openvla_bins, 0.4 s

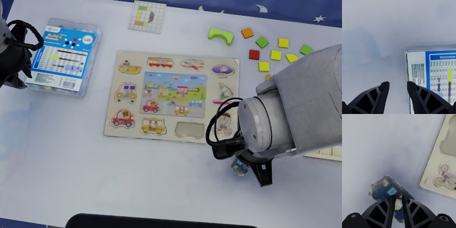R 157 88 720, 0 34 94, -22 -92 33, 10. L -315 -74 758, 0 33 94, 25 -91 32, 24. Camera 794, 0 -33 -94

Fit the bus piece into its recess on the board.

94 105 146 144 125 169 0 128 128 128 128 128 128 73
